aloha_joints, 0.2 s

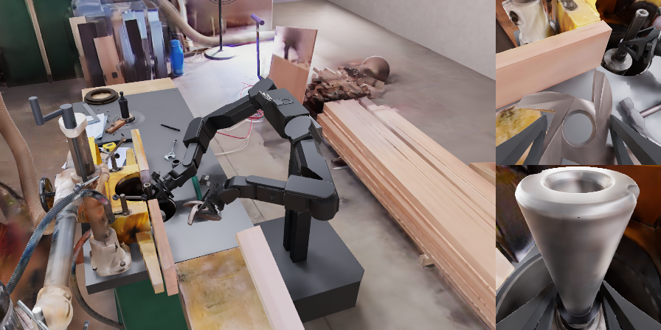R joints -60 12 86 -73 -72 -41 10, 739 23 46, 86 31 -40, 34 -94 0, 45. L joints 61 -74 -68 116 81 14 -36, 568 296 185, 70 -35 -62, -45 -90 0, 66. Torso joints 100. Base. Camera 830 1560 1249, -27 -78 -56, -94 33 0
[1.062, -1.294, -1.183, 2.018, 1.415, 0.239, -0.631, 0.66, -1.052, 0.208, 1.494, -1.266, -1.257, -0.720, 0.170, 0.45, 0.100, 0.000, 0.000, 0.000]

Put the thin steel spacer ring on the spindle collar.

[1.062, -1.294, -1.183, 2.018, 1.415, 0.239, -0.631, 0.25, -0.997, 0.190, 1.461, -1.210, -1.202, -0.682, 0.160, 0.42, 0.100, 0.000, 0.000, 0.000]
